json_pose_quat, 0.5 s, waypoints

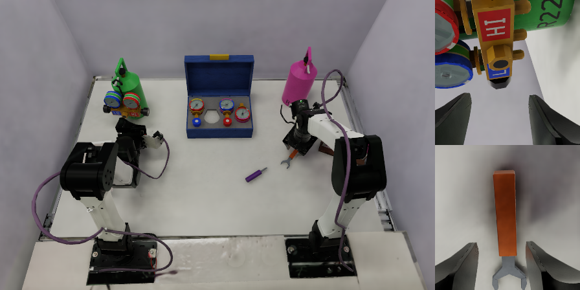R 355 -286 40, 28 -22 -94, -67 -74 -2, 38. L 436 349 93, 98 9 -18, -18 2 -98, 45. Camera -173 20 939, 52 -1 -85, -2 -100 0
{"right": {"position": [0.355, -0.286, 0.040], "rotation": [0.055, 0.918, -0.353, 0.171], "gripper": 0.038}, "left": {"position": [0.436, 0.349, 0.093], "rotation": [0.481, -0.559, 0.526, -0.424], "gripper": 0.045}}

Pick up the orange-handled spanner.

{"right": {"position": [0.354, -0.288, 0.018], "rotation": [0.059, 0.922, -0.347, 0.159]}, "left": {"gripper": 0.044}}
